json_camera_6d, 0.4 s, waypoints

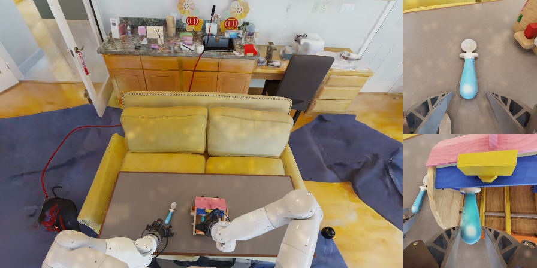R 15 486 1098, -29 27 92, 95 20 24, 27. L -201 505 1178, 18 -3 98, 96 23 -17, 46. Camera 1451, 3 -67 -74
{"right": {"position": [0.015, 0.486, 1.098], "rotation": [0.121, -0.942, 0.313, 0.948, 0.203, 0.244], "gripper": 0.027}, "left": {"position": [-0.201, 0.505, 1.178], "rotation": [0.223, -0.972, -0.076, 0.957, 0.233, -0.172], "gripper": 0.046}}

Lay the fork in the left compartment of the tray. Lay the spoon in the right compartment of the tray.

{"right": {"position": [0.015, 0.489, 1.099], "rotation": [0.120, -0.942, 0.312, 0.949, 0.201, 0.241], "gripper": 0.000}, "left": {"position": [-0.201, 0.505, 1.178], "rotation": [0.223, -0.972, -0.077, 0.957, 0.233, -0.171], "gripper": 0.047}}
